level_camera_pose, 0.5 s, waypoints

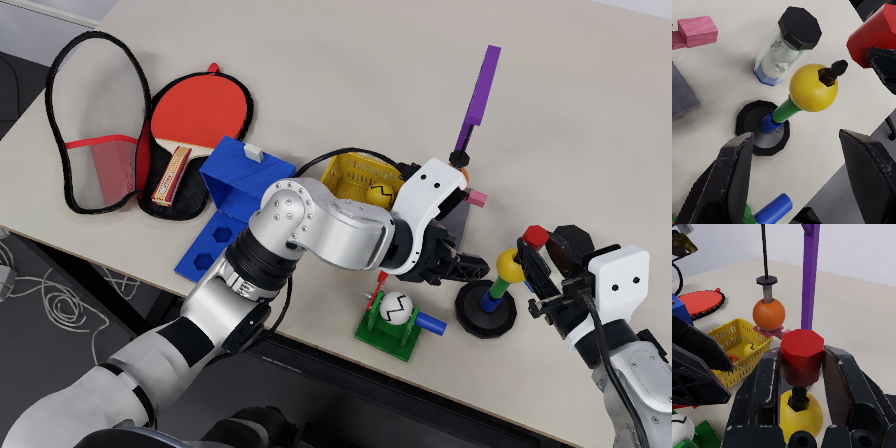R 204 486 241, -33 16 93, 94 2 33, 23. L 138 522 243, 78 61 16, 50 -44 -75, 50. Camera 687, 0 88 48, 100 0 0
R551621310467516593594502533023 L535631311578561516550456425050

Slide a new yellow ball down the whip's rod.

R551626310468516593595502532000 L534631311577561516550456425050
